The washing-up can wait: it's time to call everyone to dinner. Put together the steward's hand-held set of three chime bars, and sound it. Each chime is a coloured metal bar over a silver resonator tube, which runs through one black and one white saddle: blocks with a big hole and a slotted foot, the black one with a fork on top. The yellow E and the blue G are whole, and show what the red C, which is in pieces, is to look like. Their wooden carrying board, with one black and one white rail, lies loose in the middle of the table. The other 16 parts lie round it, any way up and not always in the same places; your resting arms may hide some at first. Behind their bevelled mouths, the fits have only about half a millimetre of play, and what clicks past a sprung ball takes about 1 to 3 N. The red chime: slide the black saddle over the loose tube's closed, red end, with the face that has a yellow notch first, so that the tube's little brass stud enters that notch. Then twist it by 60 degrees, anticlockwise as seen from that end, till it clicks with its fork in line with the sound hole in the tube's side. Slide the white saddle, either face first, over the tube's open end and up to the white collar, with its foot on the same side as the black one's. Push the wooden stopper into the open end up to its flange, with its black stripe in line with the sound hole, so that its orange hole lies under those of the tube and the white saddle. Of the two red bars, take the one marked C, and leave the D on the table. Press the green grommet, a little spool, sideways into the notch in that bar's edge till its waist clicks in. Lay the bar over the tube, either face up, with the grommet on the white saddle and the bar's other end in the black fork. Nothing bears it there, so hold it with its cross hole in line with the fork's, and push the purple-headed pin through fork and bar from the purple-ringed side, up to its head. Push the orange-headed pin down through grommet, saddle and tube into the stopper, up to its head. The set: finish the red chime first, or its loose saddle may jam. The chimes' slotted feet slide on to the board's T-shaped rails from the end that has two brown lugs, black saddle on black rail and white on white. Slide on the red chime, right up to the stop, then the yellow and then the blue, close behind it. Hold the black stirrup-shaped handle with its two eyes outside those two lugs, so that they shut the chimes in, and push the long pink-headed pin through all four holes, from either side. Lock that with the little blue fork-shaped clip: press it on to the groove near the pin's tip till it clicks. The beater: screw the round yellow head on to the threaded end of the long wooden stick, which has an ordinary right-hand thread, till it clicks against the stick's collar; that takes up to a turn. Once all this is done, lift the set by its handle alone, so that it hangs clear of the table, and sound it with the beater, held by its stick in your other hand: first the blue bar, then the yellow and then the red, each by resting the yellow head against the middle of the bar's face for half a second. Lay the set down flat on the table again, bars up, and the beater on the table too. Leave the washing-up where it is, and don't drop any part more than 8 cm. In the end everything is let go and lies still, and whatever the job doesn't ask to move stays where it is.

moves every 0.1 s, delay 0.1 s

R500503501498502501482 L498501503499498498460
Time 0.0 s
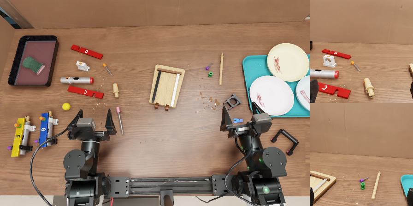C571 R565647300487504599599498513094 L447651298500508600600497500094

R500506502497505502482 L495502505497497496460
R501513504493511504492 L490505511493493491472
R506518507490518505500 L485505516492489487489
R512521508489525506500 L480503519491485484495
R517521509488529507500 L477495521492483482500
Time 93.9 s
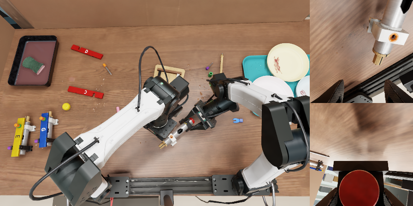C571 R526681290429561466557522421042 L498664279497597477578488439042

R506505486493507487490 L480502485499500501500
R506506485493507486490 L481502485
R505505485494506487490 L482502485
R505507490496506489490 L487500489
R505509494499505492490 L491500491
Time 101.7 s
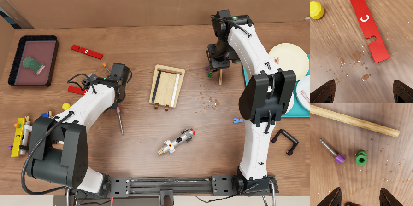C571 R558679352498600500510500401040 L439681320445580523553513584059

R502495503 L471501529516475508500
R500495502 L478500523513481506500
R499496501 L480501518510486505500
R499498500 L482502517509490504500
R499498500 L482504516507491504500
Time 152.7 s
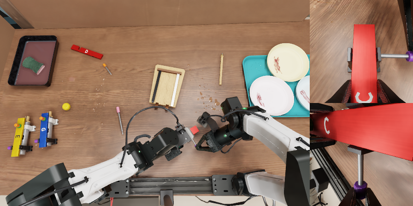C571 R535684269436571470561571537012 L522682279562570535550499413026

R496500506
R495500507
R495500508 L501500498
R495500508
R495500508
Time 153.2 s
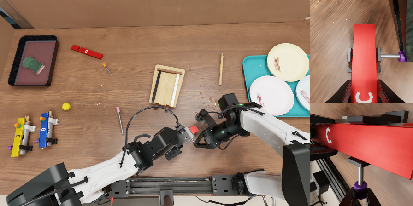C571 R534684272436571469560570537012 L522682279562570535550500413026

R495500508
R495500508
R495500507
R495500507
R496500507501501500490 L501499497499502499490
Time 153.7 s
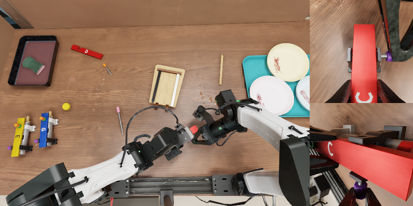C571 R532683275436571469561570537012 L522682279562570535550500413026

R497499508502501501490 L502499495
R497498509503501501490 L504499492499504499490
R496497512504501502490 L505499490498505499490
R496497512505501502490 L505499490498505499490
R495496514506501502490 L506499488497506498490
R495496516506501502490 L507499486497507498490
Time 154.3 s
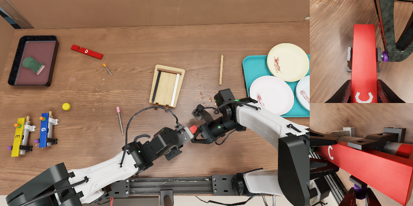C571 R531684276436571470560571538012 L522682279562570536550500414026

R496495514505502502490 L507499486497507498490
R496495514505502502490 L507499486497507498490
R497495513505502502490 L507499486497507498490
R497495513505501502490 L507499486496507498490
R497496513505501502490 L507499486497507498490
R496495512505501502490 L507499487497507498490
R496496512504501502490 L507499487497506498490
R497496512504501502490 L507499487497506498490
R499498506502501501514 L503499493498503499529
R500501500500500500509 L500499500500500500529
R500501499500500499506 L500499501501500500522
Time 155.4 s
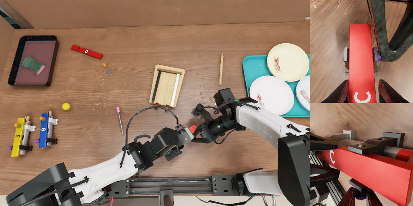C571 R531684277435571472560570539017 L523682278563570533548498412041

R502502494 L495499509503496501500
R507497495497501499500 L492496508503496502500
R512492497496501499500 L489492506503496502500
R520483501 L483482504503495502500
R526477506 L478474504504494501500
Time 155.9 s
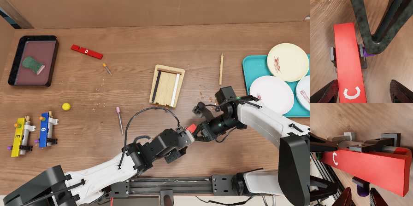C571 R532681278435570471560571537020 L522681275564571530545496411053

R524480506 L475471510504492501500
R520486504503497499500 L474473517504489501500
R514494498502496498500 L472482529503484502500
R509499495501497498500 L472485540502480501500
R506501494500498498500 L469489548501477502500
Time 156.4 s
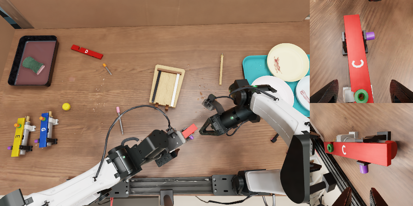C571 R539674282434570472559571538020 L513675274562573530549494413053

R506502493498499498500 L468489551500475502500
R506502493498499498500 L476486545502478501500
R506502493498499497500 L476486546501478501492
R504502494 L471489549500476502492
R503501495 L471490548500477502495
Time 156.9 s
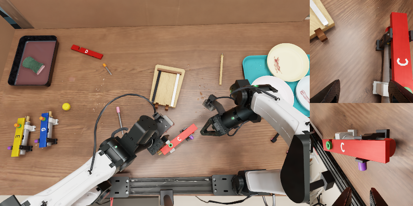C571 R540674281435570472560570539020 L504675285553576538566491425048

R502500496 L470490548500477502500
R501500497 L468490549499476503500
R500500498 L469491546499477503500
R500500498 L467490547500476504500
R500500498 L464491548499475504500
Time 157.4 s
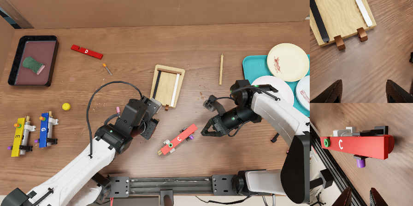C571 R540674281436571471560570539020 L495676298544579543580487442045

R499500498 L464491546500476504500
R500501498 L462492548500475505500
R500501498 L459492548499474506500
R500501498 L460492546499475506500
R500501498 L459492547500474506500
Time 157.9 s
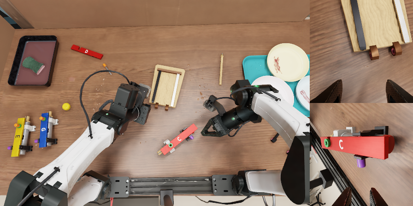C571 R540674281436571471560570539020 L486676310534583544591484461045

L456493548499473507500
L457493544499475507500
L455493545499474507500
L453493546499473507500
L455493544500475508500
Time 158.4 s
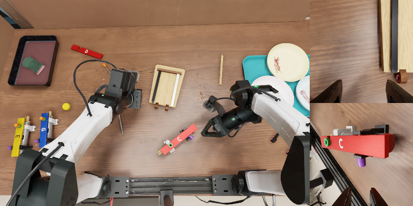C571 R540674280436571471560570538020 L477677322523587544597483483045

L453493543499474508500
L451493544498473508500
L452494542499475508500
L451494542499474509500
L449494541498473509500
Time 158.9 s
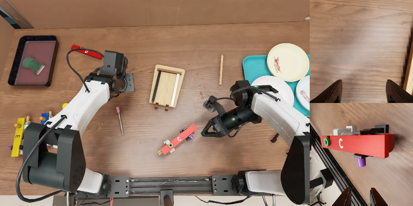C571 R540674280436571471560570538020 L467677335512590541599484506045

L451494540499475509500
L448494540499474509500
L447495540498473509500
L449495538498475509500
L447496537498474510500
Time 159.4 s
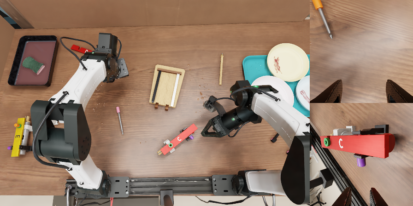C571 R540674280436571471560570538020 L458677348502594535595488529045

L448496536498475510500
L449497535499476510500
L452501529500479510500
L456504523500482510500
L459505518500485510500
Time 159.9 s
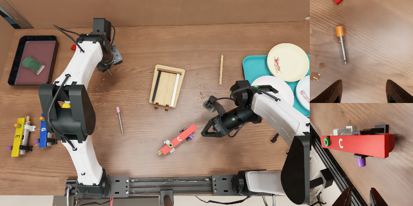C571 R540674280436571471560570538020 L449679359494596529588491547045

L461505515500486510500
L463503513500487510500
L465500510501489510500
L467501509501490510500
L467502508501491510500
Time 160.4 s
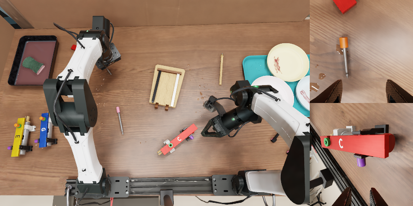C571 R540674280436571471560570538020 L447682362492596527585492552045

L467504509501491510500
L466505509501491510500
L467503510502492510500
L467499510502492510500
L468497508502492510500
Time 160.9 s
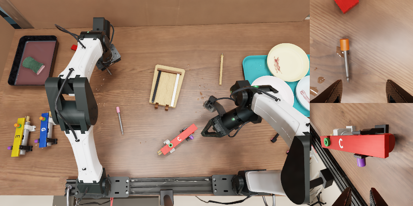C571 R540674280436571471560570538020 L446685363491596526584493553045

L469496508502492510500
L469497507502492509500
L469497507502492509500
L472498505501493509500
L480498503501495508500
